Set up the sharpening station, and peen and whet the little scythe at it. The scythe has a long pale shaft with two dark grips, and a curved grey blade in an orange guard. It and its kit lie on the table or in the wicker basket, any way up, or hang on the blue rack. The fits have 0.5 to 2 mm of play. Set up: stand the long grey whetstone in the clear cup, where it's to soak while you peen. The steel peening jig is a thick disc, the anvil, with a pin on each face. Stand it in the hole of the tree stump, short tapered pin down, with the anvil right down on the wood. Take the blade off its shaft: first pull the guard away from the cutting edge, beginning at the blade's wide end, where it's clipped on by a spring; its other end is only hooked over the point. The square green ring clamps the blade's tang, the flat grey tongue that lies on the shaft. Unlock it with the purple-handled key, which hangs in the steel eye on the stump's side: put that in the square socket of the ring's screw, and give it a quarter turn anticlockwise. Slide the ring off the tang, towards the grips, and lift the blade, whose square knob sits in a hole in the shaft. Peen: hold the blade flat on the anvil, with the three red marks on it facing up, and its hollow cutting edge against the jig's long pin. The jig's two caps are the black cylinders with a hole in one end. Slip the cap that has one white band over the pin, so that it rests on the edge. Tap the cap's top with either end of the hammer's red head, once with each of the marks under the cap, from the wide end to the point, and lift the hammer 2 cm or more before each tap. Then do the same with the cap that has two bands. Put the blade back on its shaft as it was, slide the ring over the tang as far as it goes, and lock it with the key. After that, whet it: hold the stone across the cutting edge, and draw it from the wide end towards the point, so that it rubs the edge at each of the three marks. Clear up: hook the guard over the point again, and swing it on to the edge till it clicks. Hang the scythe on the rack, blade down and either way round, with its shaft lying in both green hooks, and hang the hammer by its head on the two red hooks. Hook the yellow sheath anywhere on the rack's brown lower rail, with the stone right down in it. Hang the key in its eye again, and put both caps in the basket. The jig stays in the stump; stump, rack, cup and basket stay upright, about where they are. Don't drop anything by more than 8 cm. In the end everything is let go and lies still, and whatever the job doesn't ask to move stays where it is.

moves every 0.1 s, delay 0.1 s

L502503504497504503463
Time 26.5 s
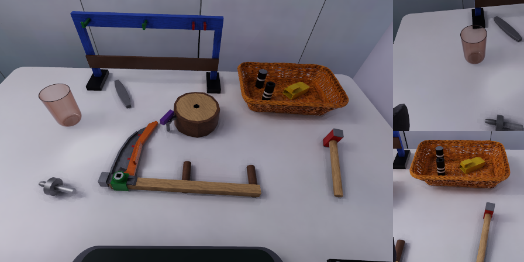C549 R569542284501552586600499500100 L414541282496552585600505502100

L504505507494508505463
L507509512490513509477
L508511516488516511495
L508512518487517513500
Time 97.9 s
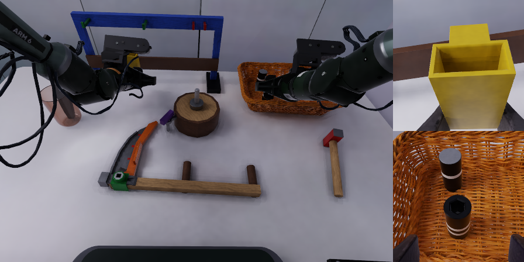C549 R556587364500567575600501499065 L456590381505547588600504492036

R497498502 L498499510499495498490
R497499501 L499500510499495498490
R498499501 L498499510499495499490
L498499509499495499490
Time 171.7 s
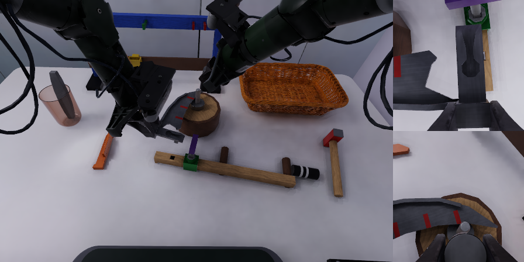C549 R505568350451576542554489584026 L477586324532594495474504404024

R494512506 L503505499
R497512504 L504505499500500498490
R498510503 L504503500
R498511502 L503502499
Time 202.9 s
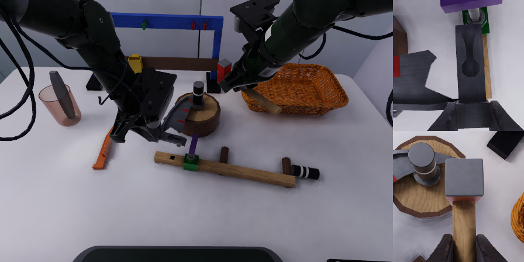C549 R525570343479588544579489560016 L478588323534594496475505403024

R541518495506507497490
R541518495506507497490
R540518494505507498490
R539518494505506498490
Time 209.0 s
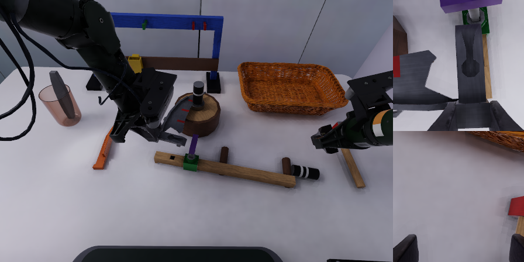C549 R576591328498584554595485526067 L478588323534594496475505403024

R466483516501489492500
R464482517501489492500
R473485514501493494500
R473485513500494496500
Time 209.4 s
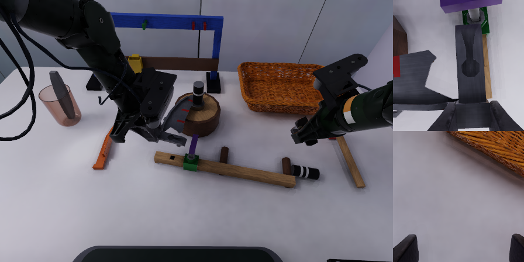C549 R564587332498585553589477540067 L478588323534594496475505403024

R470486513498494496500
R464485514497493496500
R470489511497494497500
R470490511497495497500
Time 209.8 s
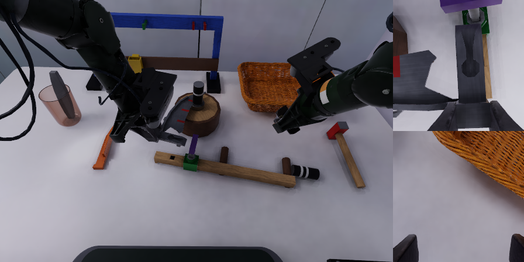C549 R553583336497585552584474547067 L478588323534594496475505403024

R467489512496496498500
R463487513495496498500
R470489511496497499500
R470490510495497500500
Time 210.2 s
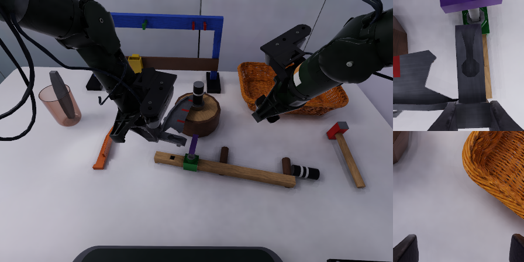C549 R542580340496588548581475553067 L478588323534594496475505403024

R467489511494497500500
R461487512493497501500
R469489509494497501500
R469489509494497502500
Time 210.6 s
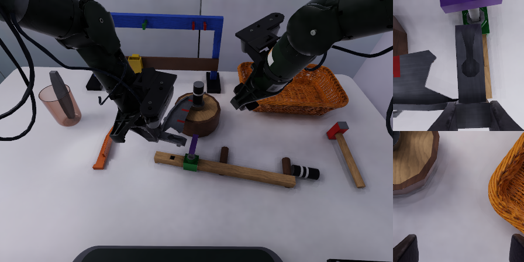C549 R531577343493590542579479557067 L478588323534594496475505403024

R466489510493497503500
R462487511492497504500
R468489508493497504500
R473490506494497504500
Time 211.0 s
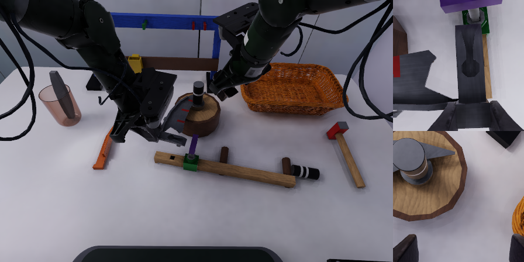C549 R520574347488593535578487561067 L478588323534594496475505403024

R477491506494497504500
R479491506495497503500
R481492505496498503500
R484493504497498503500
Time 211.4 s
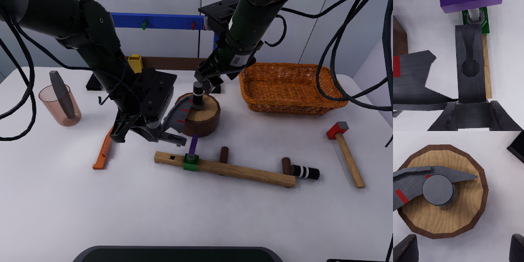C549 R513572349483594529577494564067 L478588323534594496475505403024

R487494503497498502500
R489494503498498502500
R490494503
R490494503498499502500
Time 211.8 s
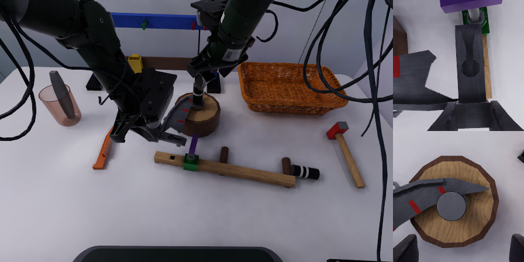C549 R509571350481595526575498566067 L478588323534594496475505403024

R490494503
R492495502
R495496501
R497496501
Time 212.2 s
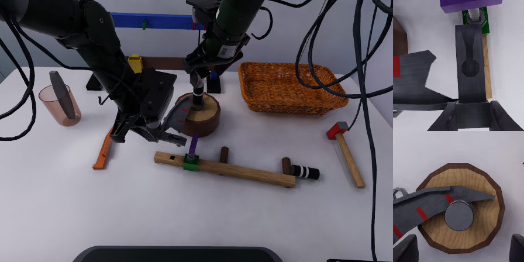C549 R506570350479595524575500566067 L478588323534594496475505403024

R498496501
R498496501
R499497501
hold
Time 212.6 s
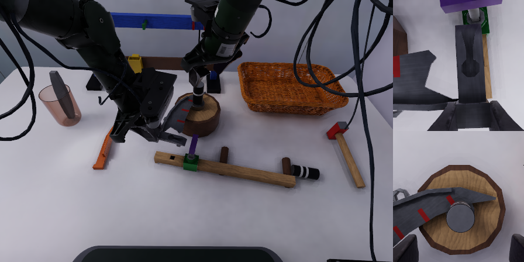C549 R506570351479595524575500566067 L478588323534594496475505403024

hold
hold
hold
R497510502499500501481
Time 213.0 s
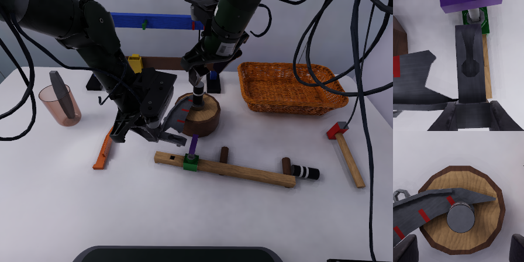C549 R506570351479595524575500566067 L478588323534594496475505403024

R495518504499499501481
R494521505500499501490
R494520507
R496517506
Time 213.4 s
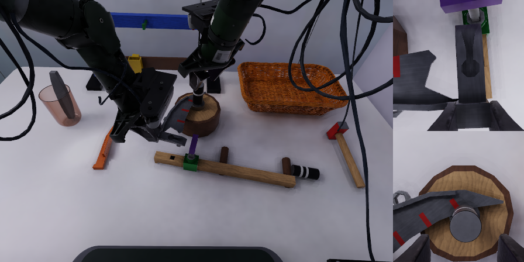C549 R504574351479595522575501566049 L478588323534594496475505403024

R497515505
R498512503
R498510503
R498510503
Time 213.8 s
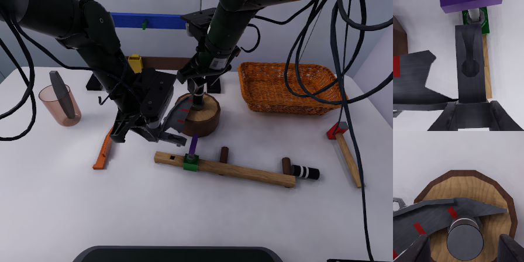C549 R503578353478595523575501566049 L478588323534594496475505403024

R498511503
R498511503
R498509502
R499506501
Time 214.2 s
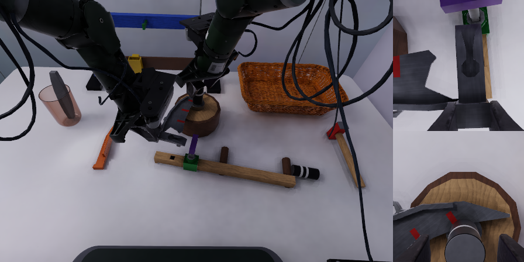C549 R503581353478595523575501566049 L478588323534594496475505403024

R499504500
R500503500
R500503500
R500503500
R500503500
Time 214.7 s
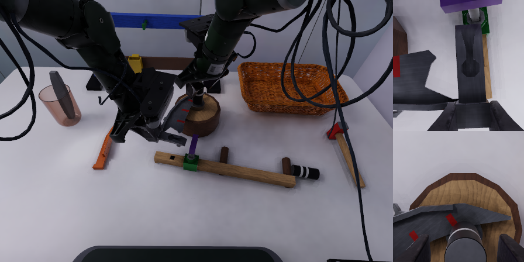C549 R502582354478595523575501566049 L478588323534594496475505403024

hold
hold
hold
hold
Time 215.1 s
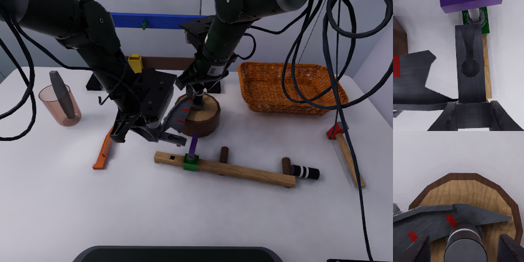C549 R502583354478595523574501567049 L478588323534594496475505403024

hold
R500500500500500500460
R500500500500500500460
R500499500500500500466
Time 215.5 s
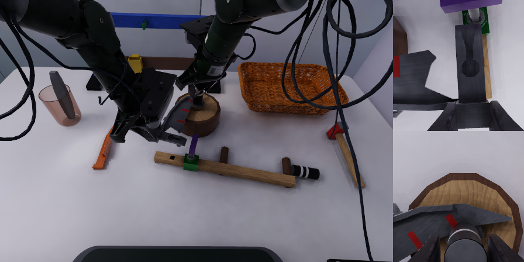C549 R502583354478595523574501567030 L478588323534594496475505403024

R500500500500500500475
R500500500500501500475
R500500500500500500475
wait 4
R500490500
R500480499
R501471499
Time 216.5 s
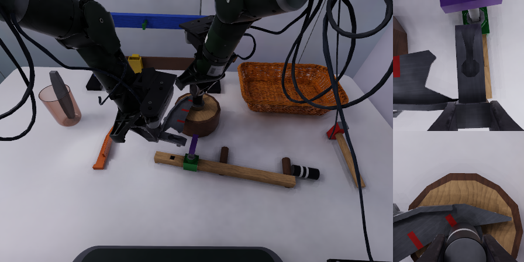C549 R502582354478595523574501567026 L478588323534594496475505403024

R501464499
R500458499
R500457499
R500468499
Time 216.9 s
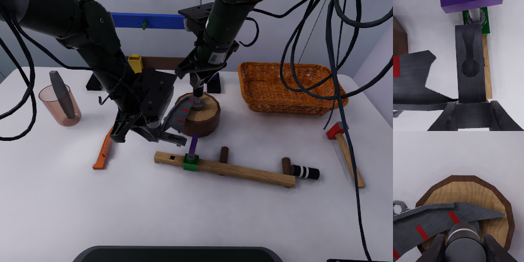C549 R502575354478595522574501567026 L478588323534594496475505403024

R500478499
R515486505501501500490
R530489512
R531489513501502500490
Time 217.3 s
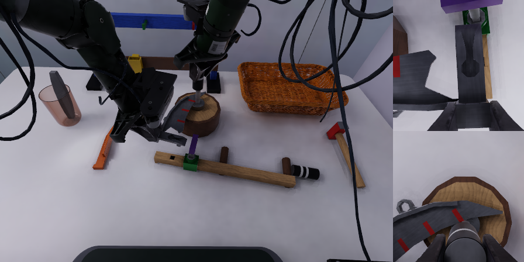C549 R503571354478595522574501568026 L478588323534594496475505403024

R537493514
R538497513
R541499514501501500490
R533497512
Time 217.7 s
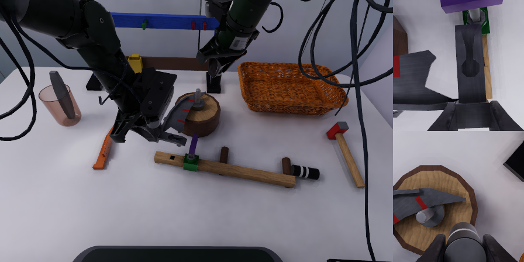C549 R514571358479595521575501566026 L478588323534594496475505403024

R533497514
R534498516502502501490
R538500518
R531500515
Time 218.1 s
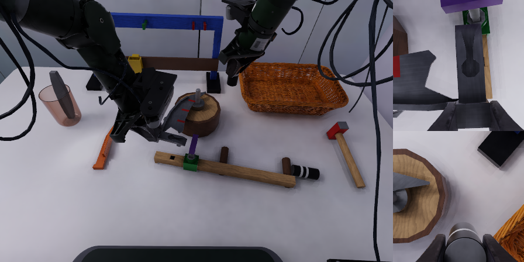C549 R525573362480596521576502565026 L478588323534594496475505403024

R532503515502501500490
R535507515
R539509517502501500490
R532507514
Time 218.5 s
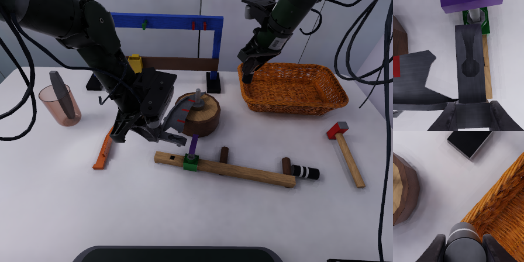C549 R536575366480595522577501564026 L478588323534594496475505403024

R533507514
R535508515501502500490
R538509517
R532505516
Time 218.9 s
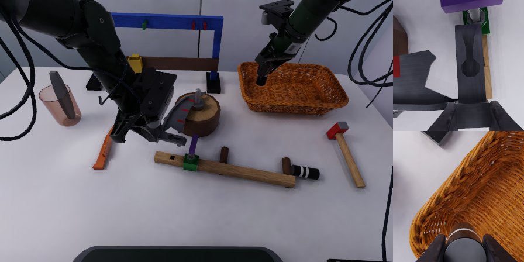C549 R547579370480595522578502563026 L478588323534594496475505403024

R532503516
R534503517502501500490
R538505518
R531503513
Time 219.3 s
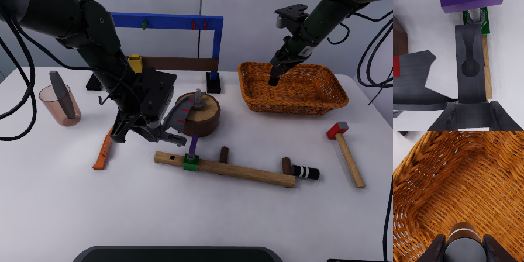C549 R558582375480595524579501562026 L478588323534594496475505403024

R529506511501501500490
R526509510
R521508509
R514510507
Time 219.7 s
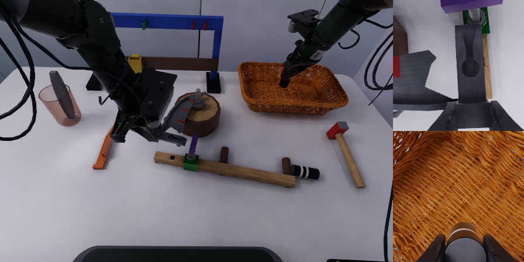C549 R567587377481595524579501561026 L478588323534594496475505403024

R509510506
R506510506
R505509505
R505508503
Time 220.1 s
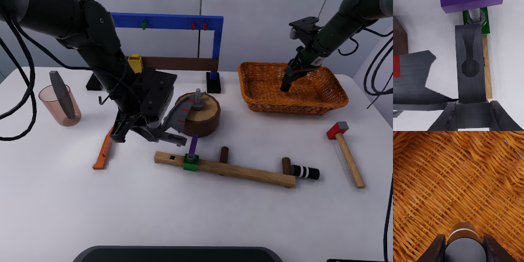C549 R569591379480595524579501561026 L478588323534594496475505403024

R504507502
R504505502
R503504502
R503504502
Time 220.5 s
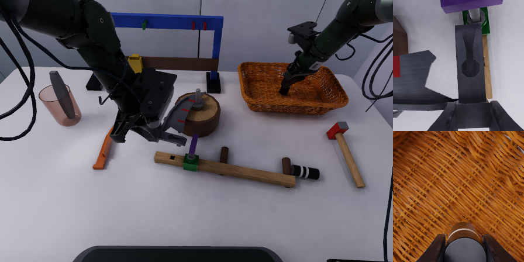C549 R569594379480595524579501561026 L478588323534594496475505403024

R504504501
R503504501
R503502501
R503500501
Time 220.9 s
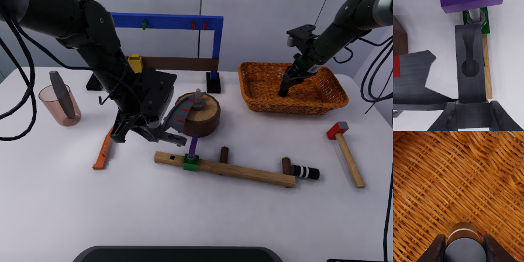C549 R569596379480595524579501561026 L478588323534594496475505403024

R504499501500501500520
R504499501500501500520
R504499501500501500516
R503499501
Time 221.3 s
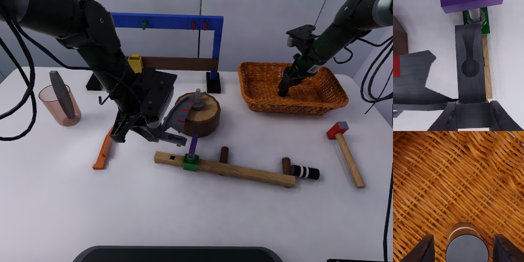C549 R569596379480595524579501561043 L478588323534594496475505403024

R503499501
R502499501
R502499501
hold
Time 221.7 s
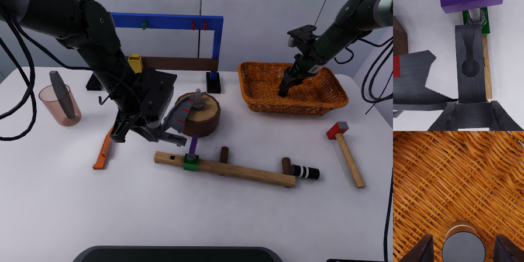C549 R570596379480595525579501561044 L478588323534594496475505403024

hold
hold
hold
hold
R499500499500500500516
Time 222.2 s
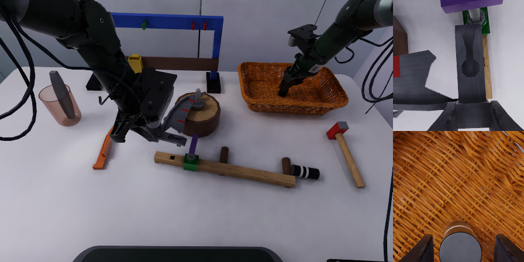C549 R570596380480595525579500561044 L478588323534594496475505403024

R500500499500500500516
R500500499500500500508
hold
hold
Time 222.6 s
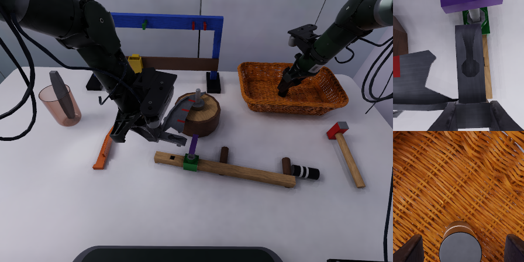C549 R570596380480595525579500561059 L478588323534594496475505403024

hold
R503484495
R506468491
R504466477498497497509
R502470466496495494509
R500480463495494492505
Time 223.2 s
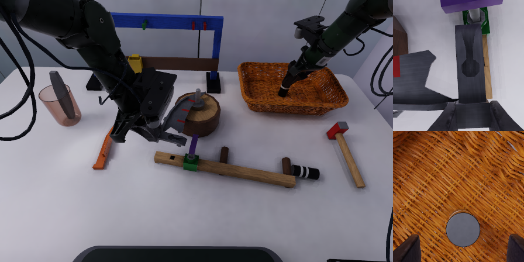C549 R571588376481595524579500561065 L478588323534594496475505403024

R498491459494492491500
R494496457494491490500
R493499454493490490500
R494499465495492492500
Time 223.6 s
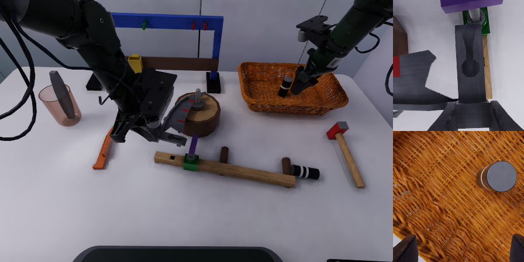C549 R571585363489598517574497567067 L478588323534594496475505403024

R495499465495493492500
R495499462494493491500
R494499456493492489500
R495499466494493491500
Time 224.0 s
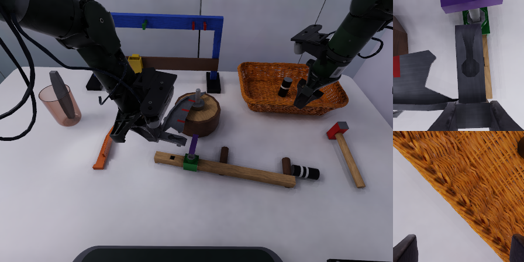C549 R569585351497599510567495574067 L478588323534594496475505403024

R495500465494492491500
R495502461493491489500
R495503458492491489500
R494505457491488486500
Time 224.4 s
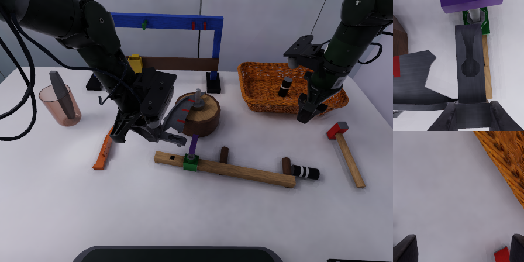C549 R567586339507600503560494580067 L478588323534594496475505403024

R493506457491487485500
R495504469493490488500
R496506472493489487500
R495508473493487486500
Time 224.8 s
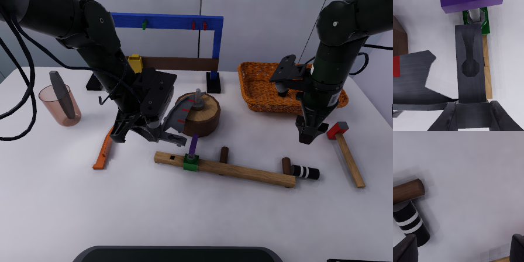C549 R564588327520598496548494588067 L478588323534594496475505403024

R497506479494490488500
R496508480493490488500
R497510481493491488500
R497512479492491488500
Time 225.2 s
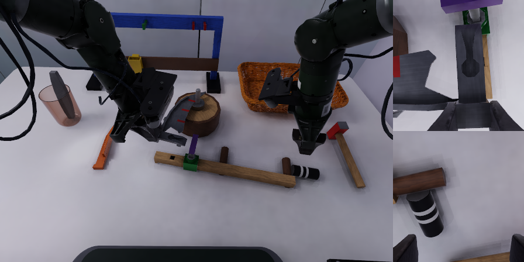C549 R562589322532595494536493593067 L478588323534594496475505403024

R499509484494494491500
R500507487494495492500
R500506488495495492500
R500506487495495492500
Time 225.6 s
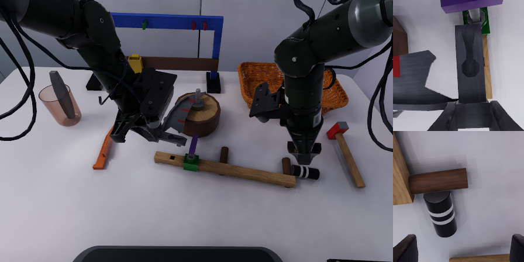C549 R561592318540591492529496596067 L478588323534594496475505403024

R500506488495495492500
R501506488495495492500
R502506488495495493500
R502505489495496493500
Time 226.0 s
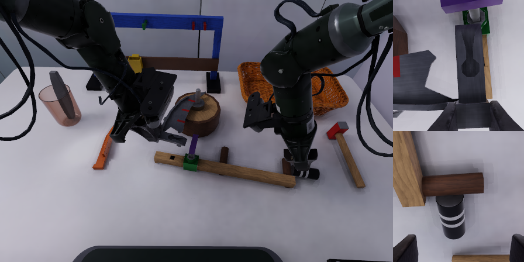C549 R559594315546588491524498597067 L478588323534594496475505403024

R502503491496497494500
R503502493497498495500
R504500495498499497500
R504500496498499497500
